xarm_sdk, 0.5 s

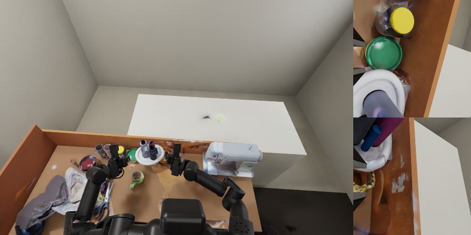R 527 78 208, 73 25 -64, 13 -96 -24, 32. L 466 378 212, 66 -4 -75, 14 -97 18, 29. Camera -42 23 1329, 63 2 -78, 6 -100 2
right.set_servo_cartesian([526.8, 78.1, 208.0, -159.6, -47.2, -7.8])
right.set_gripper_position(258)
left.set_servo_cartesian([466.2, 377.8, 212.1, 166.4, -39.3, 17.2])
left.set_gripper_position(234)

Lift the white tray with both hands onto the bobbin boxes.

finish()
